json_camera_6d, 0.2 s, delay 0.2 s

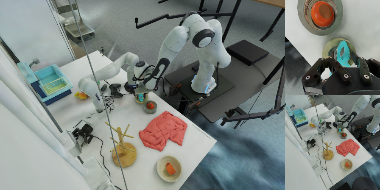R -13 13 1311, 0 65 76, -98 15 -13, 56. Camera 1049, 0 -65 -76
{"arm": {"position": [-0.013, 0.013, 1.311], "rotation": [0.193, 0.741, -0.643, -0.981, 0.148, -0.125], "gripper": 0.056}}

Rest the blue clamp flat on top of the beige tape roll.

{"arm": {"position": [-0.012, 0.002, 1.296], "rotation": [0.194, 0.741, -0.642, -0.981, 0.149, -0.124], "gripper": 0.060}}
